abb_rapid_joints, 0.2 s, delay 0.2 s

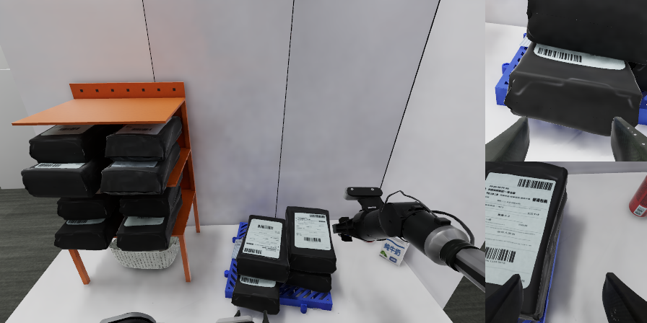R joints 0 80 -61 -2 32 1, 391 -313 236, 68 -1 -74, -1 -100 0, 55. L joints -73 128 -55 -72 -67 12, 276 -48 73, 94 -19 -29, -15 -97 17, 58. Camera -90 -22 683, 89 -2 -45, -3 -100 -1
T_ROB_R: MoveAbsJ [-0.1,79.7,-61.2,-1.7,32.4,0.9], vmax, fine, tool0;
T_ROB_R: g_MoveTo 55.4;
T_ROB_L: MoveAbsJ [-73.2,127.5,-55.1,-72.0,-67.2,12.1], vmax, fine, tool0;
T_ROB_L: g_MoveTo 58.2;

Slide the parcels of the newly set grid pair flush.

T_ROB_R: MoveAbsJ [3.7,82.4,-63.8,-2.5,32.3,1.9], vmax, fine, tool0;
T_ROB_R: g_MoveTo 54.9;
T_ROB_L: MoveAbsJ [-68.8,132.2,-59.7,-66.4,-67.1,22.7], vmax, fine, tool0;
T_ROB_L: g_MoveTo 58.4;
